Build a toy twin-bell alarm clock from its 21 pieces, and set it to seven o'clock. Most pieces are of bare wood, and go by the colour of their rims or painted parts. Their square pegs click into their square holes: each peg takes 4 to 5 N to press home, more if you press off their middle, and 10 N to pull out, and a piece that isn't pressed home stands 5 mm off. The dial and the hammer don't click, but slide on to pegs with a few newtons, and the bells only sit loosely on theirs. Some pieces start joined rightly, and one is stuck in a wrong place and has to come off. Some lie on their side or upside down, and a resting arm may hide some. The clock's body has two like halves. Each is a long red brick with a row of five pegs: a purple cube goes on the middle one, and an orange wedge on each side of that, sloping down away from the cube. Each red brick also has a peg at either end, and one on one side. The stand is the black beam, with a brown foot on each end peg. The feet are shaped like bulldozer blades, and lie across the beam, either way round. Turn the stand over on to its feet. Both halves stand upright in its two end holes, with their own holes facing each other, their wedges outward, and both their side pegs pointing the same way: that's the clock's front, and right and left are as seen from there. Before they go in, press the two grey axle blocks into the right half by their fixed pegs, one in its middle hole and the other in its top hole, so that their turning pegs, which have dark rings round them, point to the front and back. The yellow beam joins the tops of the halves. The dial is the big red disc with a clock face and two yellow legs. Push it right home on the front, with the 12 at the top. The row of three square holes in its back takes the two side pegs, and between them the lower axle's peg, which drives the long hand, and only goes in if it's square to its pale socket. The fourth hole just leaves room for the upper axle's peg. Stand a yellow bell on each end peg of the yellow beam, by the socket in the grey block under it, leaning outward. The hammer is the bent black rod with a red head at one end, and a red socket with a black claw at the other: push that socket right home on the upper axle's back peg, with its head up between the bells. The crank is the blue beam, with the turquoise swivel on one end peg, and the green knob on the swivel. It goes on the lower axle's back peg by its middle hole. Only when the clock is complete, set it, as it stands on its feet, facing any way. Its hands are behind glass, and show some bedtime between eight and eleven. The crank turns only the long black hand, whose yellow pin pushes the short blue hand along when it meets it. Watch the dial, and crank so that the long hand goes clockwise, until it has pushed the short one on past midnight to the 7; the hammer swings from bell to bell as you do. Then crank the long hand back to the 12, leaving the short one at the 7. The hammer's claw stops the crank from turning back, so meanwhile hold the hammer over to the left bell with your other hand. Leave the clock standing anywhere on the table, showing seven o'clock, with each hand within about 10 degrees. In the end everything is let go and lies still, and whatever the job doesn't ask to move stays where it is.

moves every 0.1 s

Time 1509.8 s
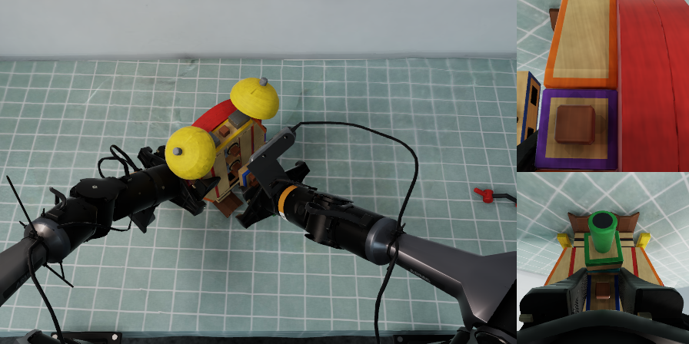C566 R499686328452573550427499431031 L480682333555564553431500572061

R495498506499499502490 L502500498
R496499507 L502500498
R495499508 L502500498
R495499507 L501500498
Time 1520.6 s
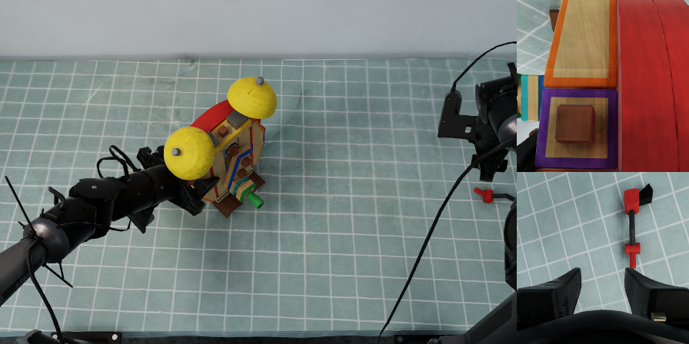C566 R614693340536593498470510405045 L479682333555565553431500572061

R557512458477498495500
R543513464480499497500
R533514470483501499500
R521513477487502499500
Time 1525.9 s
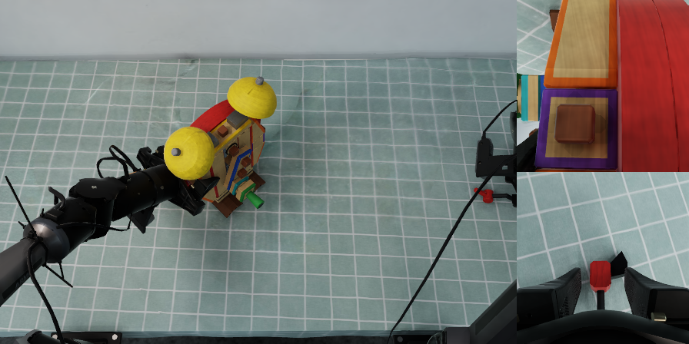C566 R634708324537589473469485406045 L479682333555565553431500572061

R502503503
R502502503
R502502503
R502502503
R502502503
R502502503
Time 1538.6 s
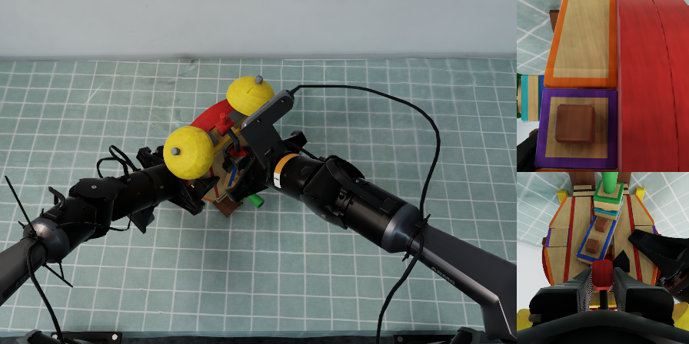C566 R496665331449569551428497431021 L479682333555564553430501572061

hold
R500499501
hold
hold
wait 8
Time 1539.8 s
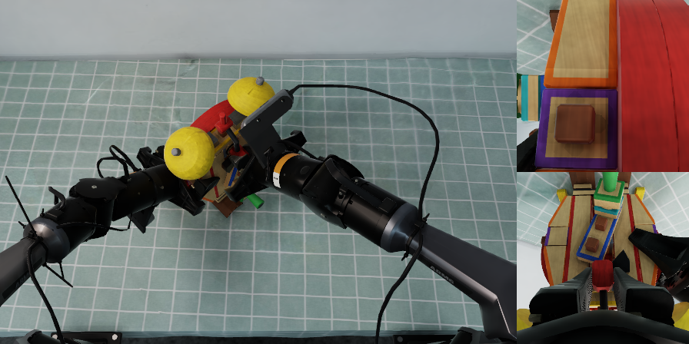C566 R496665331449569551428497431021 L479682333555565553431500572061

hold
R497497503500500501490 L503500497500501499490
R494495505501500502490 L506500495500503499490
R493493506502500503490 L510500492500506499490
R492491506503500504490 L514500488500508499490
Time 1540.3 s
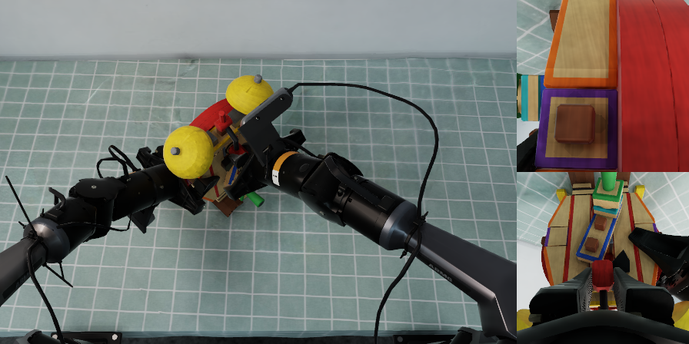C566 R495664332449569551428497431021 L479682333555564553430501571061

R491489507504499504490 L517501485500511500490
R489486508504499505490 L521501482500513500490
R490487507504499505490 L521501482500513500490
R491487506504500505490 L520501481501513500490
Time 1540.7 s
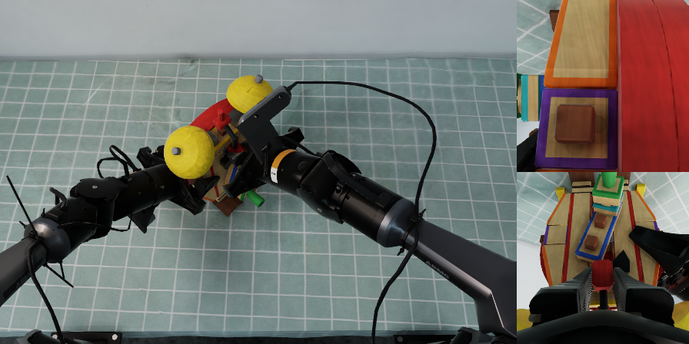C566 R495665333448569551428497431021 L479682333555564554430500571061

R492487505504500505490 L520500482500512499490
R492487505504500505490 L519500482500512499490
R494490503503500504490 L515500486500510499490
R495492502502500503490 L512500489500508499490
R496494501502500502490 L509500491500506499490
R497495500 L507500493500505499490
R497495500 L507500492500505499490
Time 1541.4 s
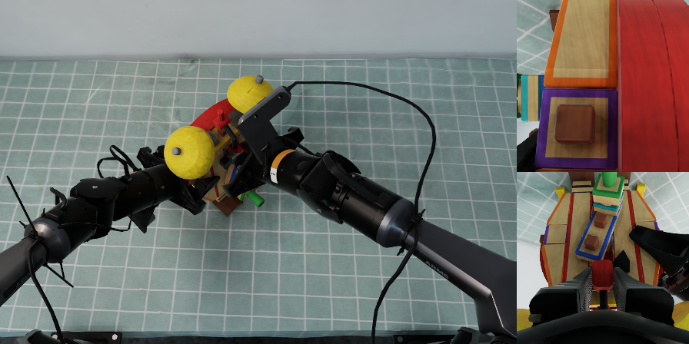C566 R495665333449569551428497431021 L479682333555564554430500571061

R498497499501500501490 L505500494500504499490
R499498498 L503500496500503499490
R500500498500500500490 L501500498500501500490
R501501497 L500500499
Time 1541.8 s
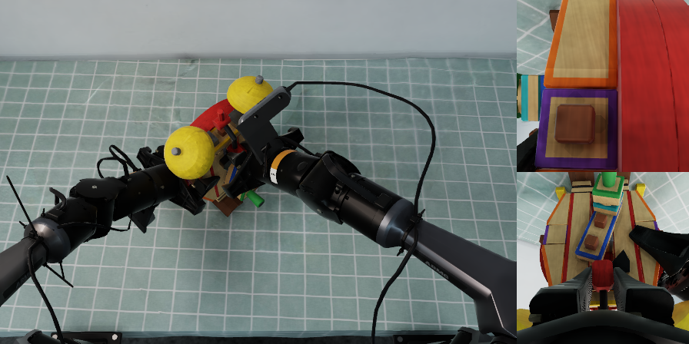C566 R495665333449569551428497431021 L479682333555564553430500572061

R501501497
R501501497
R501501497
R501501497
R501501497
R501501497
R501501498
R501501498
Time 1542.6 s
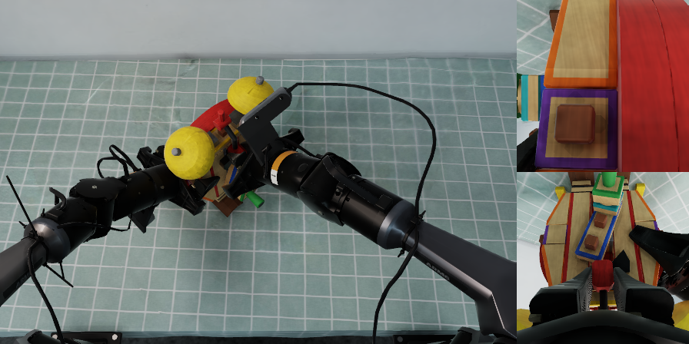C566 R495665332448569551427497431021 L479682333555564553431500572061

hold
hold
R501500499499500499521 L500500500500500499525
R501500499499500499521 L500500500500499499525
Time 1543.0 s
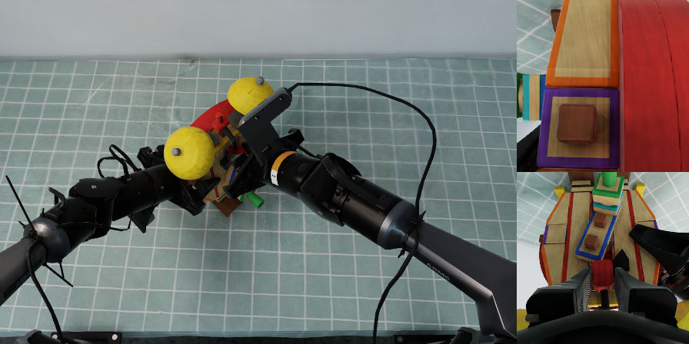C566 R495665332448568551427497431031 L480682332556564552432500573073

R501501499499500499516 L500500500500499500520
L497501502
L495501502
L495501502
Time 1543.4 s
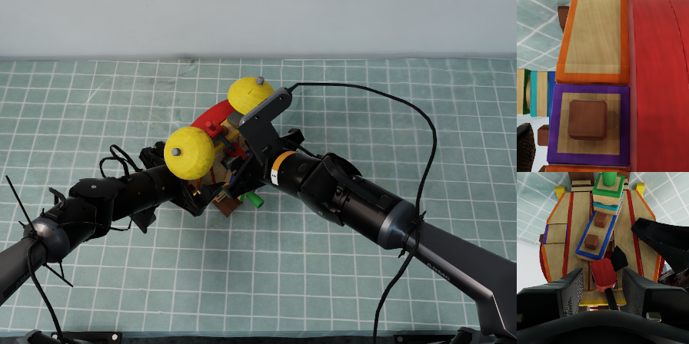C566 R495664332448568551427497431040 L480682332557564552432501573084

L496501503
R504495495 L494498501
R509491490 L492495499
R516493488501501501500 L487489494501498501500
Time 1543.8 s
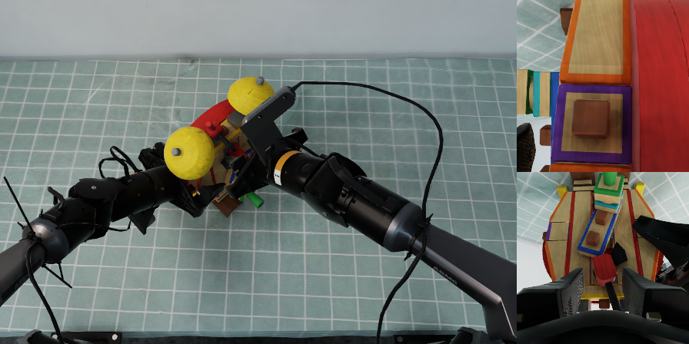C566 R496662331448568552427497432040 L480681331557564551432501574084

R521499486502502503500 L483484491502499500500
R522522488502503507500 L474484485502505503500
R520539492502504511500 L467485481502510507500
R517548488502502515500 L464489483503518510500
